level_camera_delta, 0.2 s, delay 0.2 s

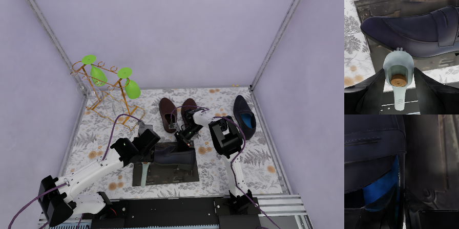R 30 931 391, -70 53 -49, 16 77 61, 9. L -124 814 325, 8 86 50, 99 -3 -10, 42. Camera 973, 0 83 56, 100 0 0

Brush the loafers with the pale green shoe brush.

R502504495499498496491 L563501476508494492458
